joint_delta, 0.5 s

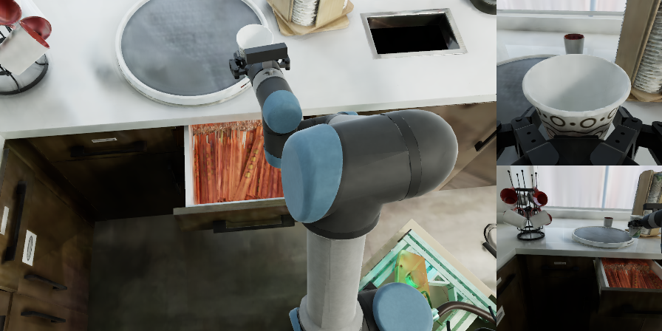R joints -207 -65 120 -213 -91 0, 656 -192 137, 82 -44 -37, -47 -88 0, 80. Camera 124 278 918, 34 -29 -90, -65 -76 0

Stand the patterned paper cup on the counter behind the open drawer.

R449534557409517495501
